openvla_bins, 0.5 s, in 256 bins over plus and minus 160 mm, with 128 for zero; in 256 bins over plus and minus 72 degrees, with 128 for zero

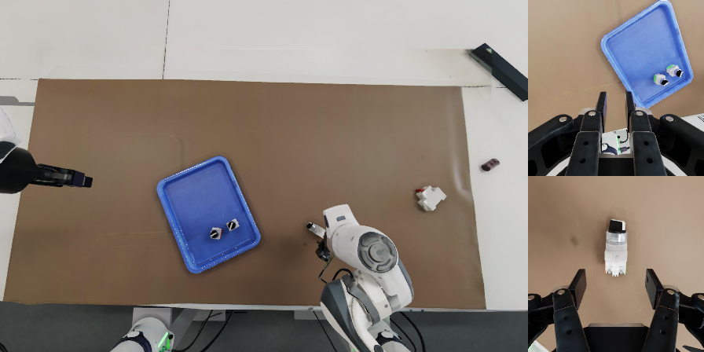R 195 184 778, -2 13 99, 50 -85 13, 65. L -376 11 503, 16 17 97, 98 8 -17, 21. Camera 870, 2 -15 -99

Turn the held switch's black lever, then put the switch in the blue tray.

128 131 148 128 128 128 190 128 128 128 128 128 128 60
